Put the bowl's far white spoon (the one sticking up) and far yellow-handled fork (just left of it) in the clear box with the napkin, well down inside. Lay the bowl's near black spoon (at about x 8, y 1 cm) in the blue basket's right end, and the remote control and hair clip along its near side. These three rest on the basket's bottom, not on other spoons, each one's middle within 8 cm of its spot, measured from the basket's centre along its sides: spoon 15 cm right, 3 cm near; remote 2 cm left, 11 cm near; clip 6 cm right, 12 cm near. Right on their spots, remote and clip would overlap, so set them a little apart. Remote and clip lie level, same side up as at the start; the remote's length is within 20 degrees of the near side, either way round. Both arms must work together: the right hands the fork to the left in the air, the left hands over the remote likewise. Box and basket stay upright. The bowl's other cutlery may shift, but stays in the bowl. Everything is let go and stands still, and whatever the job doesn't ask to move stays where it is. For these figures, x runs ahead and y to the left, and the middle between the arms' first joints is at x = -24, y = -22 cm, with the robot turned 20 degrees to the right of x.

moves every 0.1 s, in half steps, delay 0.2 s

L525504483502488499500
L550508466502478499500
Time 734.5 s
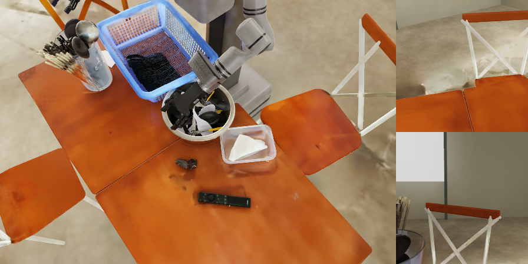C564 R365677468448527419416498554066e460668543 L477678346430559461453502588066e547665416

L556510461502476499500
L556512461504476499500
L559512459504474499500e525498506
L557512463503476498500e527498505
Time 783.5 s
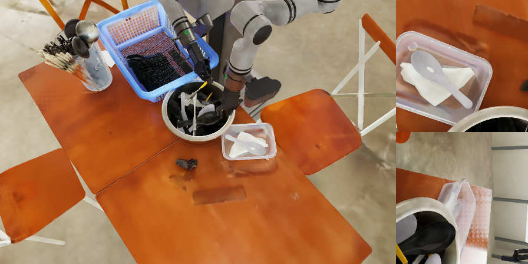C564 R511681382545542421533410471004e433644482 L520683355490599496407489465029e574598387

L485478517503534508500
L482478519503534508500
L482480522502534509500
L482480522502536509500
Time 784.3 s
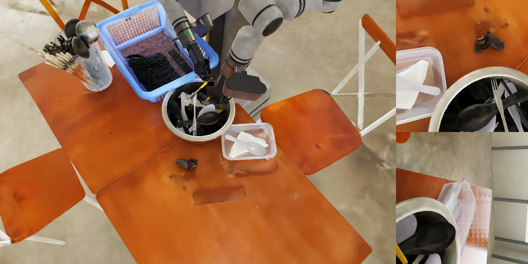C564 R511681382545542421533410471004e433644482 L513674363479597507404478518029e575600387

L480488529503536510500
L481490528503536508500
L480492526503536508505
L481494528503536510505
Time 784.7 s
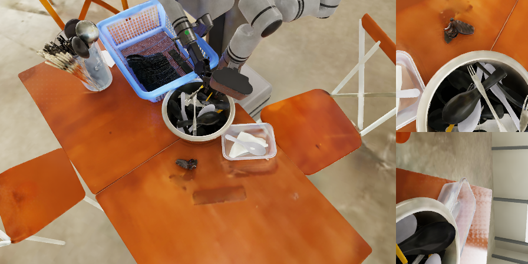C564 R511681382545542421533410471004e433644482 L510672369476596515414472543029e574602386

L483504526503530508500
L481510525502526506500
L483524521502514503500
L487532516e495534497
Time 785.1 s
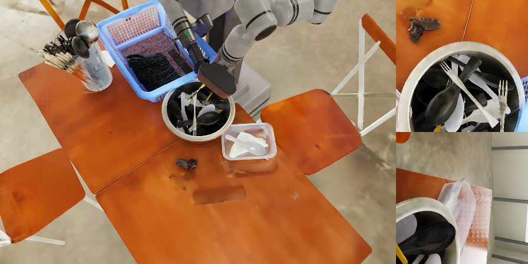C564 R511681381545542421533410471004e433644482 L506672374474594522428466561032e571606384

L489530511e496532498
L493516508
L497514505
L498516504
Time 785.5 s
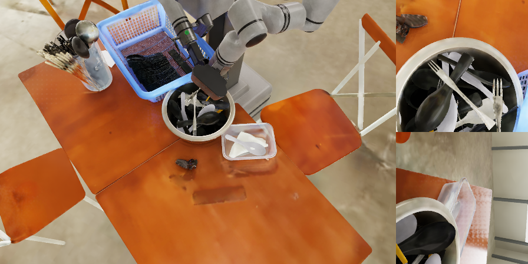C564 R511681381545542421533410471004e433644482 L503677376474594523429466562032e570610384

L497516505
L498514504
L498514504
L498516504
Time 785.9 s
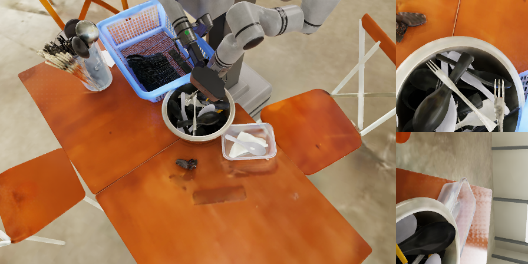C564 R511681381545542421533410471004e433644482 L503680377474594523429466562032e570612384

L497514505
L498510504
L501504502500500500468
L503502500500500500468
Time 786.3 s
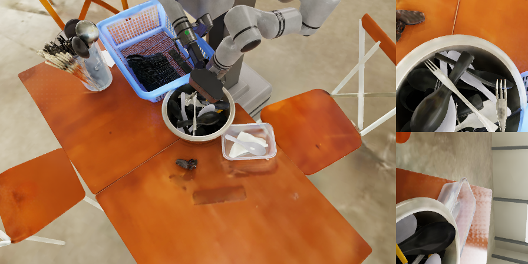C564 R511681381545542421533410471004e433644482 L502683378474594523429466562032e570613384

L500500500500500500480
L503502495499500498493
L503502495499500498493
L503502495499500498493
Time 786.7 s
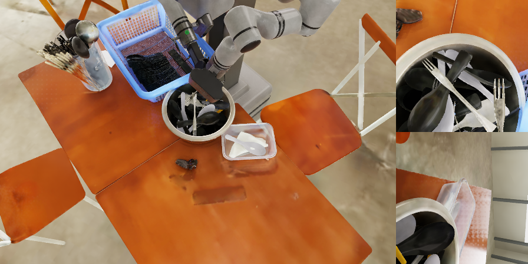C564 R511681381545542421533410471004e433644482 L502683378474594524430465562009e570614384

L503502495
L505502496
L505502496
L505502496
L505502496
L505502496
L505502496
L505502496
R498502501501500502528 L505502496
R498502501501500502528 L505502496
R501498502500500500521
R506496501499498498505
R504498499
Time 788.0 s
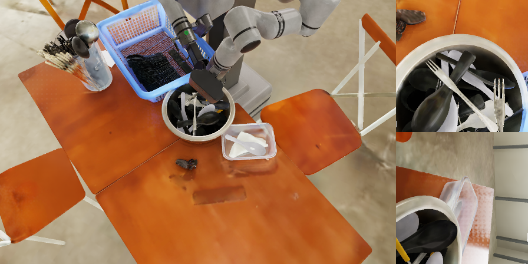C564 R510682382544543421533411470030e432644482 L503683377475594523429466562009e570613384

hold
hold
R487486526
R470476546
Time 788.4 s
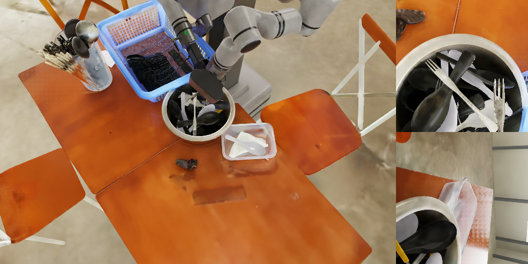C564 R510682381545543421533410470031e431644483 L502683378475594523429466562009e570613384

R456476550500504500500
R454488539505510491500 L512492473496510498493
R460496527509514483500 L523486446490518497493
R462500520511514481500 L524484440490516497493
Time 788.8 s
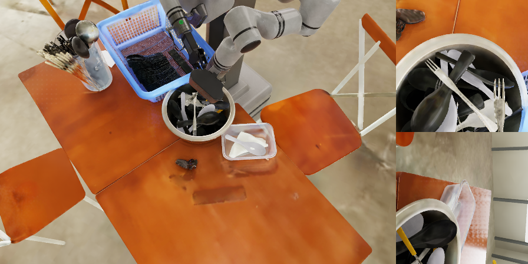C564 R504677391545542421530410469031e425644489 L504682376476594523432466565009e569613383

R463498521511514481500 L537494447491518495493
R458500521511516479500e491526550 L547502450489522496493
R461502518509514483500e494524548 L548504457489518496493
R461504521511514481500 L549508459491516495493
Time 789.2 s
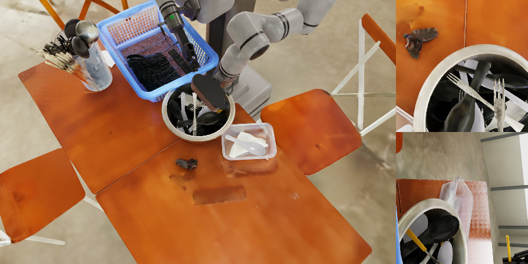C564 R496677395542542420514410460031e422647497 L511681365481596519443473577009e567610382

R461500521509514480500 L555510457491520495493
R459502519508514481500 L553510458492518496493
R459500522509514480500 L553516458492518496493
R456500525511514479500 L556526458489520496493
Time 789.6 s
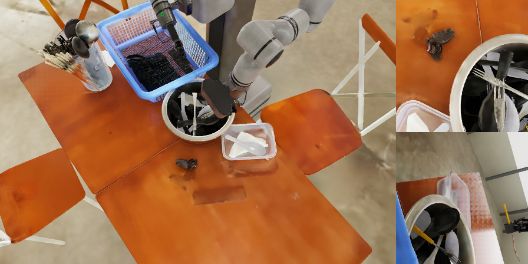C564 R489678399540542419498412453031e419650506 L521682356485598515454480587009e568609383

R462500520509512483500 L547524466489516496493e507516505
R463502521509514483500e497506541 L546532471491516495493e507520505
R463500524509514480500e499508544 L545542472492520496493
R463502524511514481500 L546544474492516496493
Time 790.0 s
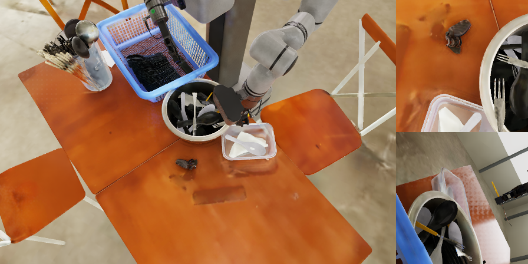C564 R481678404538543418481417448031e417650514 L531687348490599509468488594009e570611384

R465500523511514481500 L543548477492516496493
R466500524509514480500 L542556479492520496493
R464502526509514483500 L539558482492518496493
R461502531511516479500 L534562486492516496493
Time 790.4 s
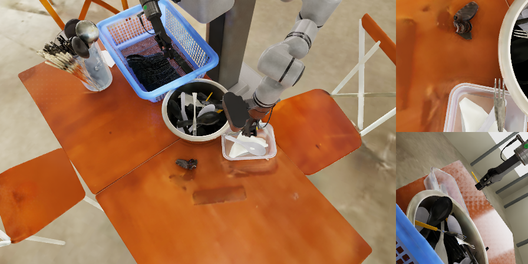C564 R474678409536544418465425444031e416650523 L540697343493600504483495598009e572615385

R456502538513518474500 L532566485492516496493
R467502526508512484500 L521546494495510497493
R470502529509512483500 L510534497
R463500540513518474500 L505536496
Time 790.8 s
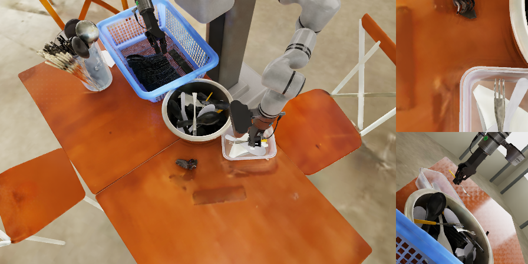C564 R466679415534545418449436443031e415648532 L546708340495600499493501600009e573620387

R453502547515522473500 L504542499
R456504550515520473500 L498542501
R458504551515520473500 L498542501
R457504552516522472500e506468562 L498542501
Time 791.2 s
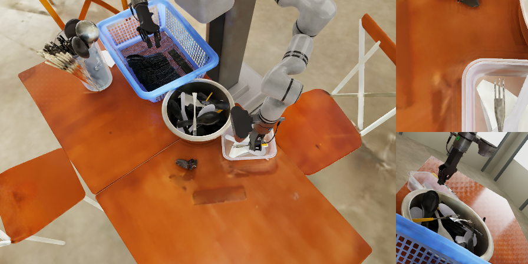C564 R459679424532547418431453445031e414643543 L546715339496600498493501600009e572623388

R458504553516520472500 L497526500500500500514
R458504553516520472500 L496510501500500500513
R458502546514520476500 L497472500500510500510
R461502538511516479500 L498442501502522499500
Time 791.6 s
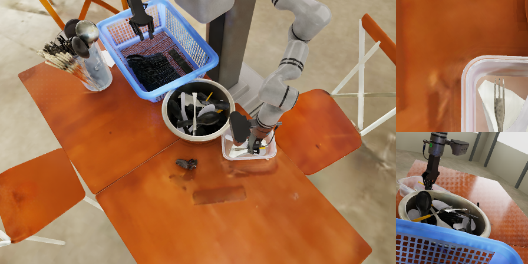C564 R451680435531550419416475452031e414635554 L546720340495600499493501600018e571625388

R469500532509514483500 L502434496499520498500
R465502533511516481500e513476533 L498434504499520498500
R463500534509516480500e520482535 L497432515499524498500
R468502530509514480500 L498444514498520497500
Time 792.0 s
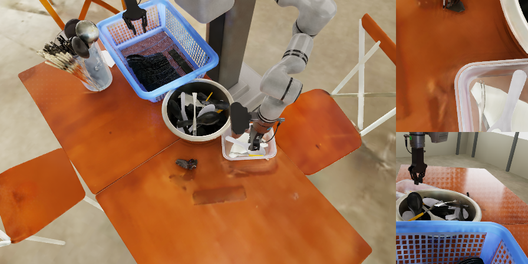C564 R444680442529552420409490460031e415627561 L546708341496600500509501600019e573620387

R459500535505518491500 L497458522499518496505
R447500542500522497500 L492464532500518497505
R440502547499522498500 L489464537500520500500e517490512
R462502530500516497500 L496478524499512498500e512498509
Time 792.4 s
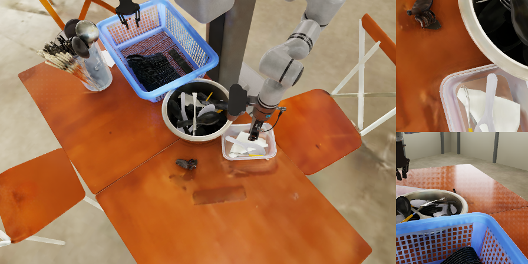C564 R435680449524552418404498471031e420624568 L544698346497600500524501597022e576614388

R463502527500516497500 L498482530500512497506
R446496532497520500500 L489476541500518497506
R435498541499524498500 L484470551500520497500
R463500527500514497500 L492482532499512498500
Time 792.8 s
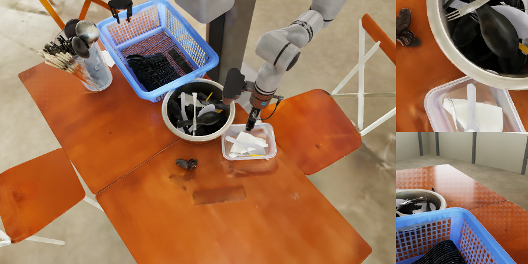C564 R425680456513552415401498484031e428623575 L541693353498600500536501593026e579612390

R461500525499514498500 L494482531499512498505
R447496529497518500500e539510517 L488474543499516498505
R440498534499522498500 L484472548500518497500
R462498523499514498500 L492482532500512497500
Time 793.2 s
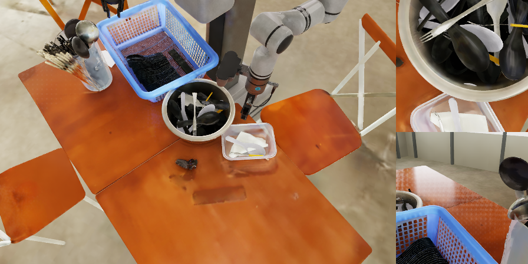C564 R415679462503551414400499495031e435623579 L538688361499600499547501588030e581609392

R466498519500512500500 L493484523500510500505
R466498519498512501500 L491484525500510500505
R468498518498512501500 L494486525500510500500
R474498513499510498500 L495488519499508498500
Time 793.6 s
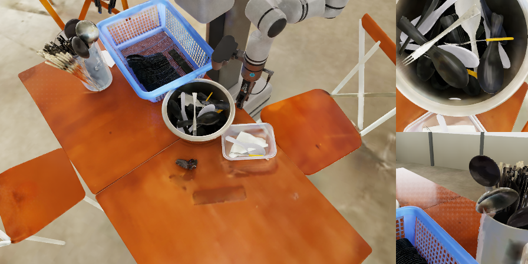C564 R407679466495551414400499505031e439623581 L536684368500600500554501584033e582607392

R477498510499508498500 L497492515500506497500
R482498509 L494492512
R486498508500504500500 L496494511500504500500
R488498507 L496494508
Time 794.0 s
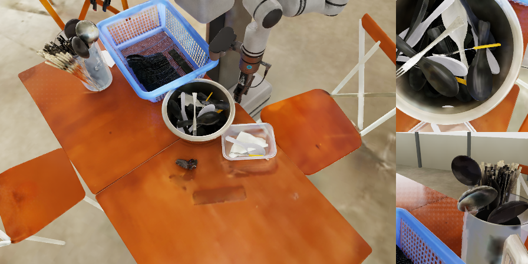C564 R403679469491550414400499510031e441623582 L535682371501600500558500581034e582605393

R487498506500506500500 L496494508500504500500
R485498507 L496494508
R489500506e510510500 L497494505
R494500505e508510501 L497496502
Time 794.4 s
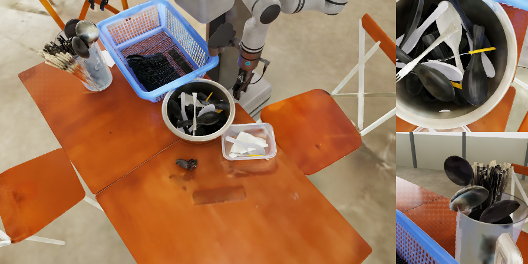C564 R401678470489550414401500513031e442623582 L535681373501600500561500580034e582604393

hold
hold
hold
hold
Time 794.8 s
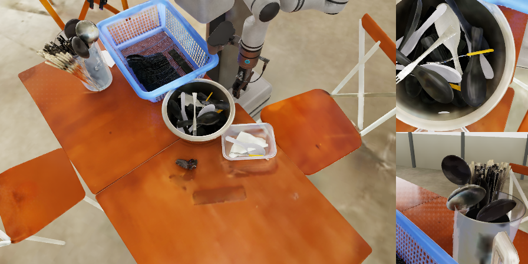C564 R400678471489550414401499513031e442624582 L534681374501600499561500580034e582605392

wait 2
L483524508498504501500
L465546517497506502500
L455556523497506502500
L470534514497504502500
L467534513498506504507
L462548517497506502507
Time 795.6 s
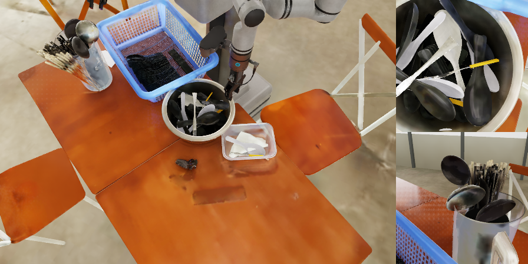C564 R400678471488550414401499513031e442624582 L528689377500600497563502577034e579611390

L453554524495508504500
L467534513498504504500
L470536514500504503500
L467550516498504501500
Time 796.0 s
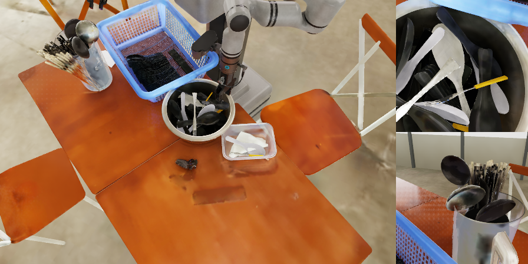C564 R400678471488550414401499513031e442624582 L521698381498600495566505575039e575618388

L468540518
L474534513
L479542512
L480536513
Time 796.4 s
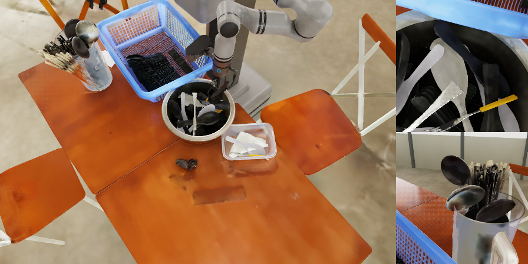C564 R400678471488550414401499513031e442624582 L516706383498600494567506574039e571624387

L485526510
L488522507
L491522507
L494514505498500501461
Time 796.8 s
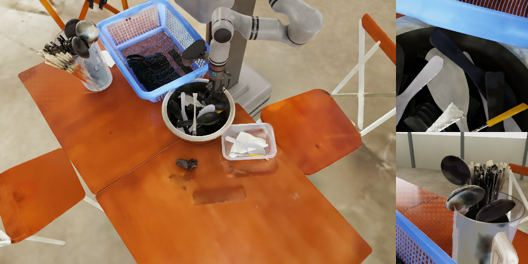C564 R400678471488550414401499513031e442624582 L514712385497600494567506574039e569629387

L497506502498500501461
L500502503500500500474
L501502502500500500491
L501502502500500500492
